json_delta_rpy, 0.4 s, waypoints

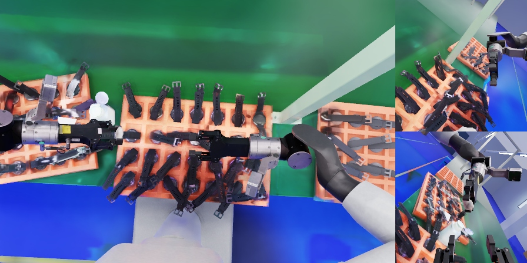R 310 -58 251, 0 100 -1, 70 0 71, 45. L 333 149 235, 5 -92 -40, -77 -29 57, 40. Camera 244 -70 1010, 13 1 -99, 3 -100 0

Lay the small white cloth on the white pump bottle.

{"right": {"position": {"x": 0.9, "y": -1.7, "z": -1.1}, "rotation": {"roll": 0.0, "pitch": 0.2, "yaw": -0.3}, "grip": 0.64}, "left": {"position": {"x": 29.6, "y": 55.4, "z": -6.0}, "rotation": {"roll": 25.3, "pitch": -4.5, "yaw": -2.3}, "grip": 0.00}}
